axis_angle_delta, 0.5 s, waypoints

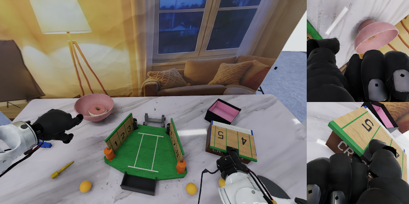R 428 -293 85, 100 -9 0, 0 0 100, 28, tips -57 -111 190, -46 -149 201, -50 -116 104, -25 -109 113, -14 -106 107. L 464 294 195, 26 -14 -96, 96 -11 27, 32, tips -24 117 209, -10 147 210, -23 116 122, -2 109 119, 11 106 111. Camera 164 -9 619, 72 1 -69, 0 -100 -2

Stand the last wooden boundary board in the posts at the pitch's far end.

right position: 0.8 -0.4 -0.2; rotation: -0.62 -0.73 -0.27 0.7; gripper: 3.2; thumb: 0.1 -0.1 0.0; index: 0.0 0.0 0.0
left position: 0.0 0.0 0.0; rotation: -0.37 0.74 -0.57 0.1; gripper: 3.4; thumb: 0.2 0.1 -0.1; index: 0.0 -0.1 -0.1
